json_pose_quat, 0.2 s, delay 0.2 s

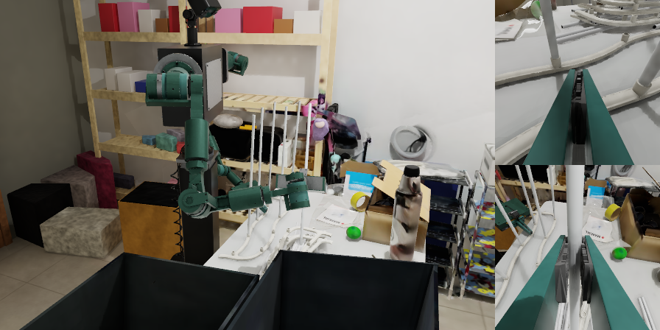R 438 -254 285, 10 88 -47, 100 -9 4, 10. L 264 52 35, 72 -60 -35, -64 -77 0, 0. Base. Head -15 58. Camera 437 -1515 821, -15 93 -34, 99 16 0
{"right": {"position": [0.438, -0.254, 0.285], "rotation": [0.336, -0.625, -0.585, -0.392], "gripper": 0.010}, "left": {"position": [0.264, 0.052, 0.035], "rotation": [0.194, 0.773, -0.283, 0.534], "gripper": 0.000}, "base": [0.000, 0.000, 0.000], "head": [-0.260, 1.012]}

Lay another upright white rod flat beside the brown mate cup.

{"right": {"position": [0.498, -0.343, 0.246], "rotation": [0.203, -0.685, -0.627, -0.313], "gripper": 0.000}, "left": {"position": [0.261, 0.053, 0.030], "rotation": [0.191, 0.785, -0.284, 0.516]}, "head": [-0.259, 1.011]}
